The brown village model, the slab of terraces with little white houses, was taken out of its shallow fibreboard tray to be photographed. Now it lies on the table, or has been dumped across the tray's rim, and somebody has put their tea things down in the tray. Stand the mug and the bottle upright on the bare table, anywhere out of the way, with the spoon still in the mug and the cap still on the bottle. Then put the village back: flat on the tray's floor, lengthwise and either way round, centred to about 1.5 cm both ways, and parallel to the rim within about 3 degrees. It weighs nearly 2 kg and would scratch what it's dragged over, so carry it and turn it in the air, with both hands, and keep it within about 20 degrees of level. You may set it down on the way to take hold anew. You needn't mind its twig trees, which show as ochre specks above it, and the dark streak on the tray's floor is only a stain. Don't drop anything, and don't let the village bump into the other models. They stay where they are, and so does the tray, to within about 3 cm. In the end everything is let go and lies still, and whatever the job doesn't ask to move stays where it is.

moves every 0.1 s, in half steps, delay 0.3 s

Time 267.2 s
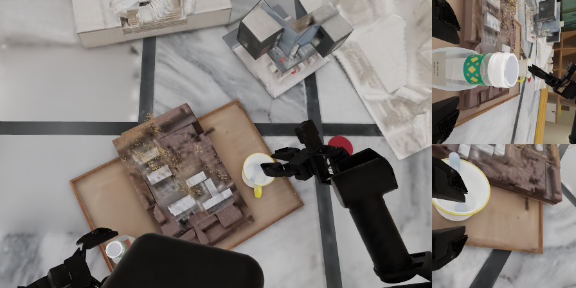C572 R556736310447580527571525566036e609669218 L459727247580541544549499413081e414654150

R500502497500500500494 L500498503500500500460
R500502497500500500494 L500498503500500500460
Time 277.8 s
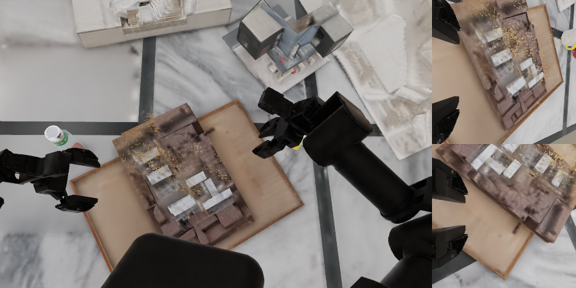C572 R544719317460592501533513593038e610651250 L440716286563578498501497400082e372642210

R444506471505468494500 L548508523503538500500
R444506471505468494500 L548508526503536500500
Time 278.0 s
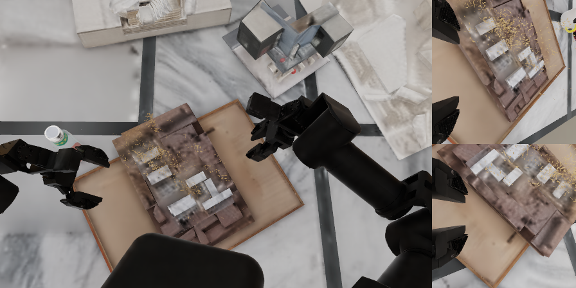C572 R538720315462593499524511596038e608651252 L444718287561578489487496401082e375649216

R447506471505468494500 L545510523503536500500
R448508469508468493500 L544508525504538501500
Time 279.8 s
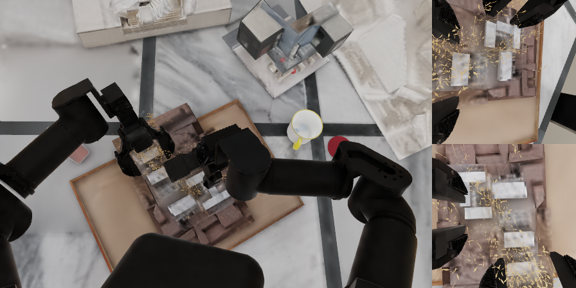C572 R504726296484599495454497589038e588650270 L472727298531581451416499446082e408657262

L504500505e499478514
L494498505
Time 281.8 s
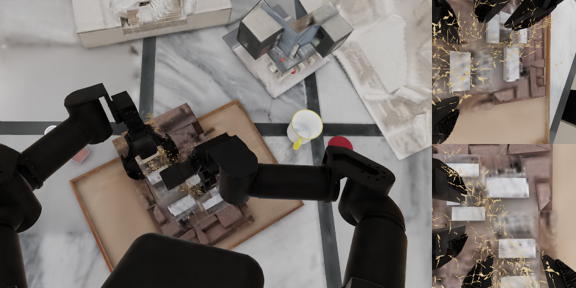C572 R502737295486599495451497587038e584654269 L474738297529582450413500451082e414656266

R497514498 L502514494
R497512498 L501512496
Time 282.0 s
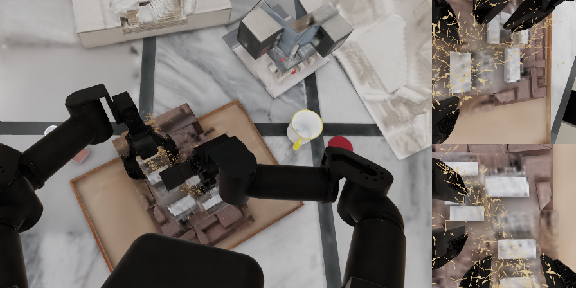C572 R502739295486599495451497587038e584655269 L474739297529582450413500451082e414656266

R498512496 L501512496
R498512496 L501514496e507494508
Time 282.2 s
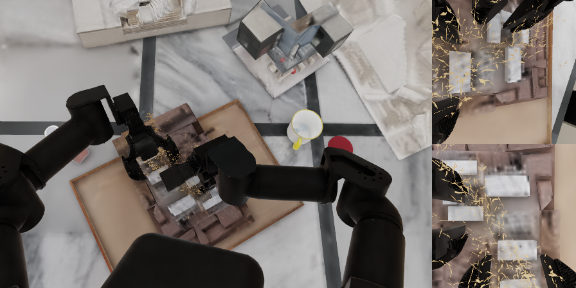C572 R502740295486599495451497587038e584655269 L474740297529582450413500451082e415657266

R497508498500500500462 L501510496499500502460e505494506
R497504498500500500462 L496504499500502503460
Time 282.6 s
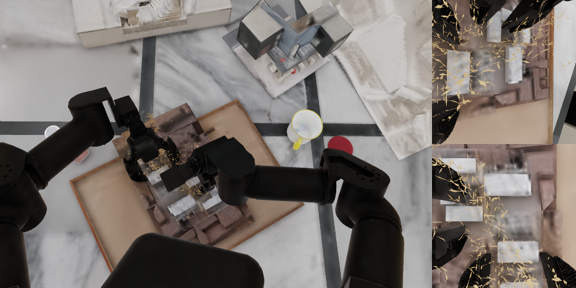C572 R502742295486599495451497587034e583656269 L474742296529581450413500451081e416656267

R497502498502500501477 L504500501500500500460
R497502498500500500477 L504500501500500500460
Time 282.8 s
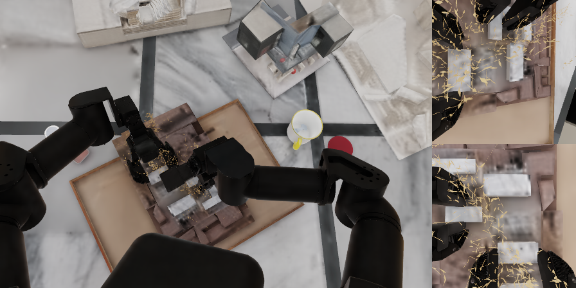C572 R502742295487599495451498587024e583656269 L473742296528582449413499451065e416656267

L504500501
L504500501
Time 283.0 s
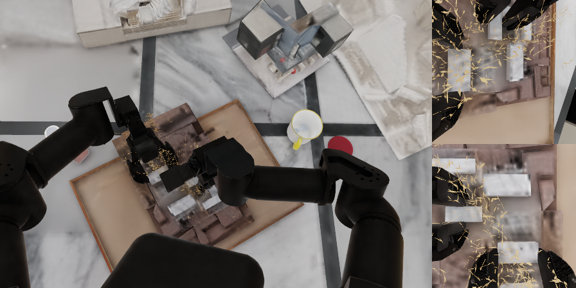C572 R502742295487599495451497587024e583656269 L473742296528582449413499451066e416656267

L504500501
L504500501
L504500501
L504500501
L504500501
L504500501
R497488498 L504488501
R497476498 L504476501
R497460500497498500490 L503460502498498496490
R495448506497496500490 L501448506498496496490
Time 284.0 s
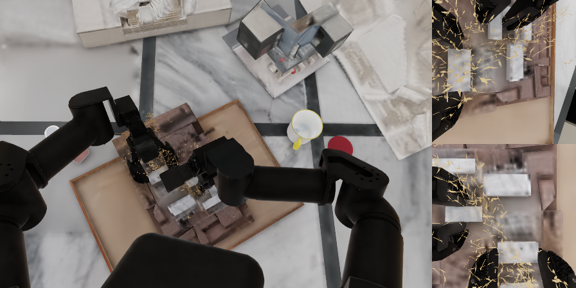C572 R502742295487599495451497587024e583656269 L473742296527582449413499451066e416656267

R496452509498490499490 L502452501498490496490
R497460510500482500490 L504460495500482497490
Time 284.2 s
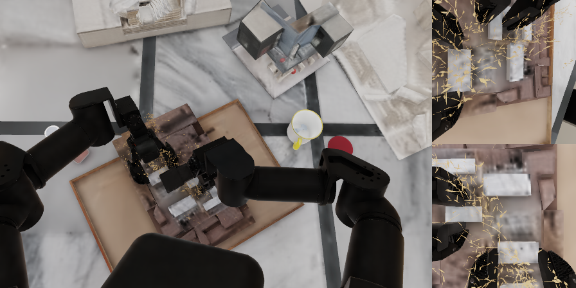C572 R502740294487599494451499587024e583655269 L474740295527581449413498451066e414655267

R498476509500472500490 L508476486500472497490
R500488507500466500490 L508486479501466496490
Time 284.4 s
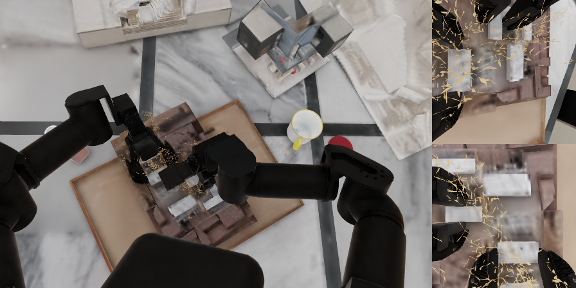C572 R502736294488599493449500586024e584653270 L474736295529580448414498449066e411654266

R500492507500464500490 L511492476502464497490
R500492507500464500490 L512490477501464498490
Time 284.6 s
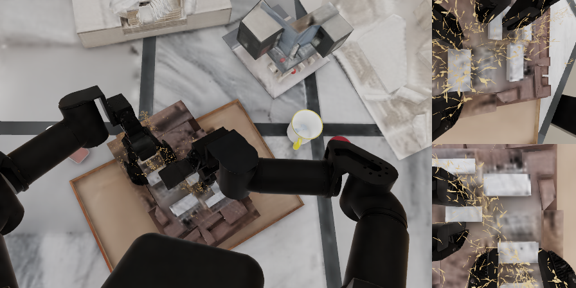C572 R502733295489599492443500582024e584650272 L474733293533580450418498443066e406653263

R498492509500464500490 L514490478501464498490
R497494508502464501490 L515492476501464498490
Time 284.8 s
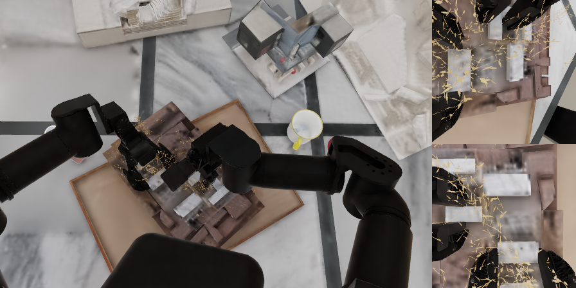C572 R502733296490599490433501574024e585648273 L475733290540580455426499433066e399652259

R497494508502464501490 L515492476501464498490
R495494506500464500490 L517490478501464498490
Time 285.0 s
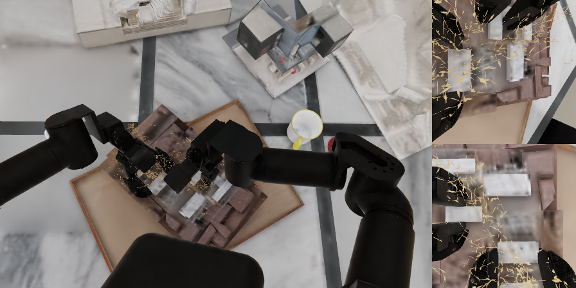C572 R503733296492599489423501564024e585646273 L476733287545580461436499423066e393651254

R495492506500464500490 L515490479501464498490
R495494506500464500490 L517492480501464498490
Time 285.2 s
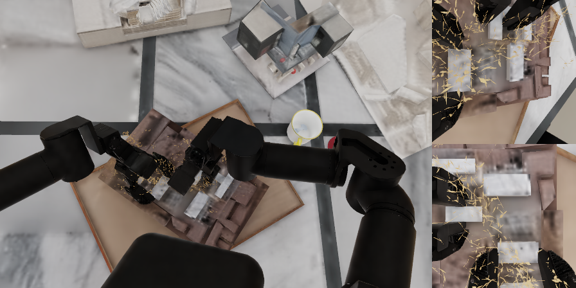C572 R503733297493599488416500554024e584645274 L478733284550580467446499416066e389650250

R495494506500464500490 L520492480501464498490
R494494508500464500490 L520492483501464498490
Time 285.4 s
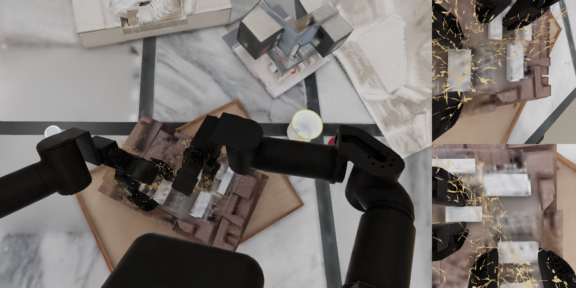C572 R503733297495599487409500542024e583644275 L479733282554580474458499409066e386649246

R492494507500464500490 L522492484503464500490
R494494505500464500490 L522492484503464500490
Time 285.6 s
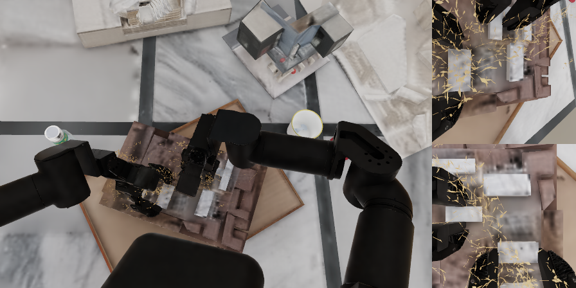C572 R502733297496599486404500529024e582642277 L481733279557580481471499404066e383649242

R492494504500464500490 L522492484501464498490
R492494504502464501490 L522492487501466498490
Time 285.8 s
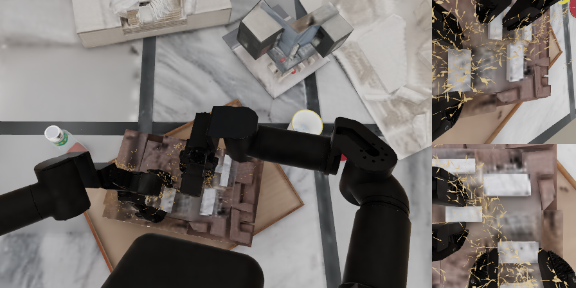C572 R502733297498599486401500516024e579641278 L483733277559580489484499401066e382649239

R494496505502464501490 L524494488501466498490
R493496502500464500490 L527494487501464498490
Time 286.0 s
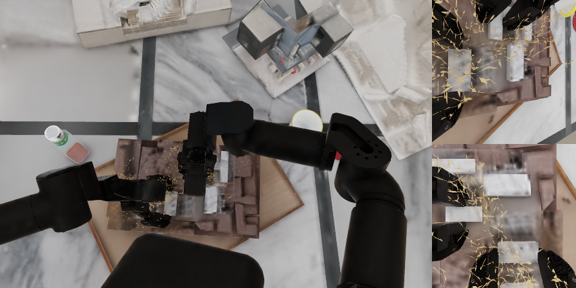C572 R501732297500599485400500503024e576641279 L486733274560580498498499400066e381650237

R493496502501466498490 L526494489501466498490
R495494504501472498490e472502504 L522494494503472500490
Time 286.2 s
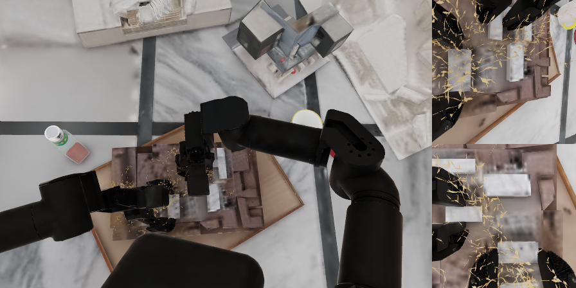C572 R500732297501599486401500490024e573640280 L488733273560580505511499401066e381652234

R496494505501478498490e480504503 L520494497501478498490
R498496503500482500490 L517494498501482498490
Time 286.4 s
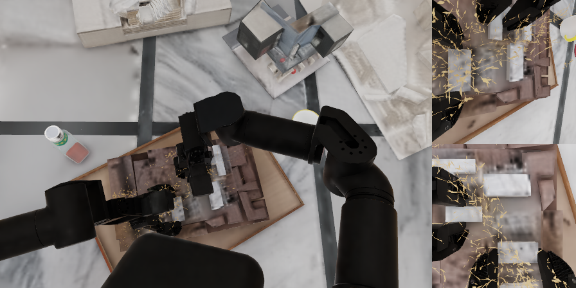C572 R499732297503599486403499476024e570639281 L490733271558580513524499403066e382655233

R498498503500486500490 L514494498501486498490
R498496503503486500490 L513494500501486498490
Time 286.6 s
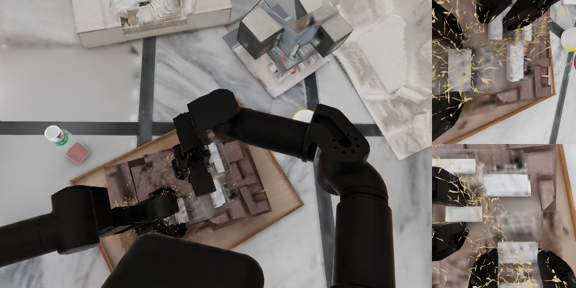C572 R499732297505599486406500467024e567639282 L492733270557580519533500406066e384658231

R499494504503486500490 L514494501501486498490e518526483
R501496506501492498490 L510492503501492498490
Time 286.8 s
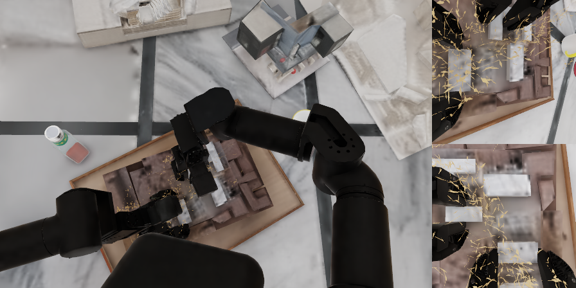C572 R498732296505599486408500461024e565639282 L494733269555580523539499408066e385660230

R499496504501492498490 L509492502501492498490
R498496503502490501490 L510492500501490498490
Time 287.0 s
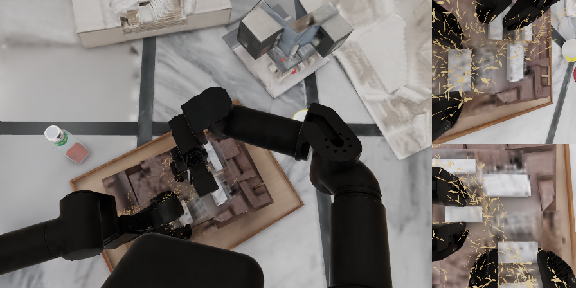C572 R498732296506599487410500457024e564639282 L495733269554580525543500410066e386662229

R501496506502494501490 L510494503501494498490
R502494507 L506492505
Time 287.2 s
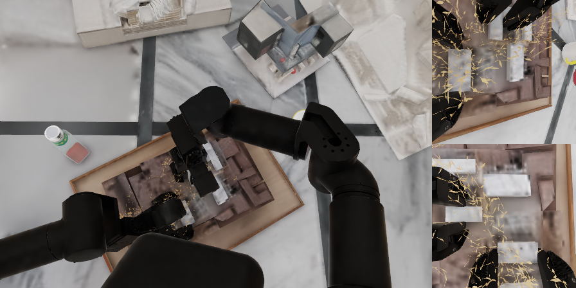C572 R498732296506599487411500454024e563639283 L495733269553580527546500411066e388664227

R501494508 L505492506
R501494508 L504492505
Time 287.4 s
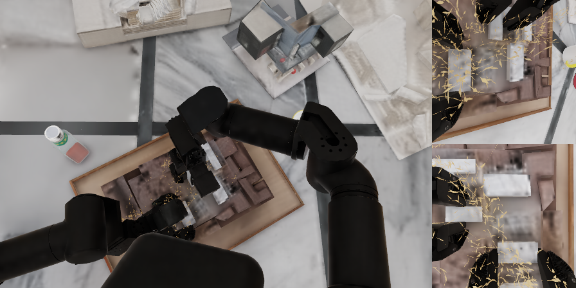C572 R497732295506599487413499452024e562639283 L496733268552581528548500412066e388665227

R502496507 L504494505
R501496506 L505494504
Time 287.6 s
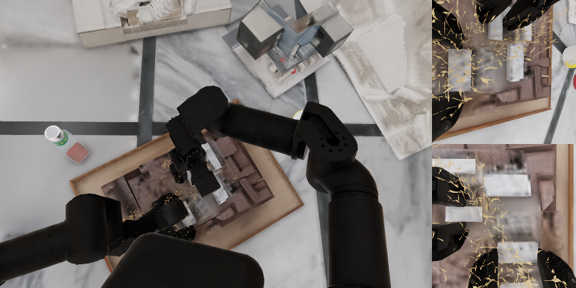C572 R497732296506599487413499451024e562639283 L496733269552580529549500413066e389666227

R501496506 L505494504
R501496506 L503494502
R500498503 L503496502
L503496502
L504496501
R500514503 L503512502
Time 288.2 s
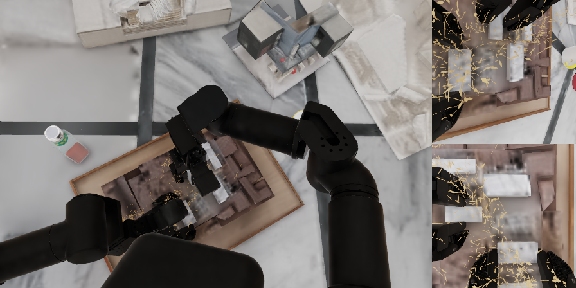C572 R497732296506599487413499451024e562639283 L496733269552580529549500413066e389666227

R500530503501498498490 L503528502
R500540497 L502536497
R502538494 L503534492
R502532494 L503528492498498499490
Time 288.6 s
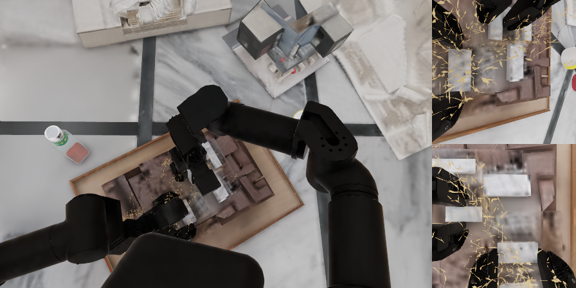C572 R497733297506599488413500451024e561639283 L496734270552580530549501413066e389666226

R501518496 L505514494
R501516496 L504512495
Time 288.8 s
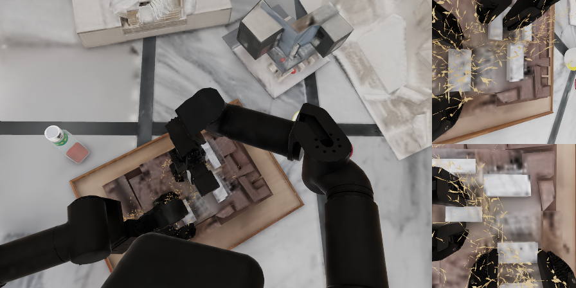C572 R497737297507599489413500451024e560640282 L496738270552580530549501413066e389666226

R501518498e496520492 L502514497
R502520497e496522492 L502516494
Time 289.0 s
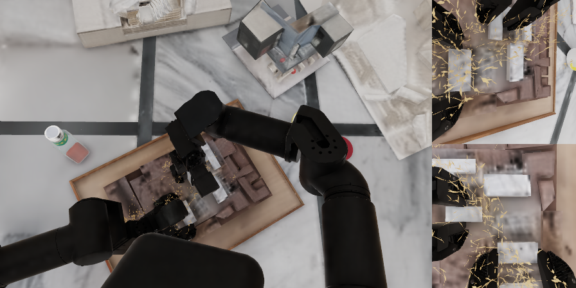C572 R497739297507599488413500450024e559642282 L496740270552580530550500413066e389667225

R502516497 L504512495
R503514500 L502512497
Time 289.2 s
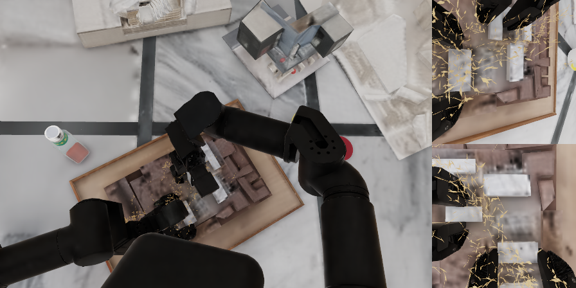C572 R497740297507599488413500450024e559642282 L496741270552580530550500413066e389667225

R500516500 L501512498
R501512498 L502510497
